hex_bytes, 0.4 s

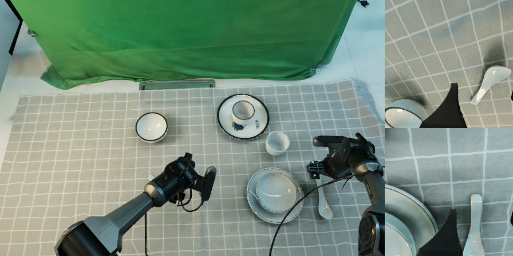R 392 914 277, 0 100 1, 100 0 -2, 65. L -56 877 254, -8 97 22, -33 18 -93, 65. Camera 971, -2 90 44, 100 2 0

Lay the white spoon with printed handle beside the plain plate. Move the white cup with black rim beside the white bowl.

98668164C85892767F54D6E88E49107266ADA5E559
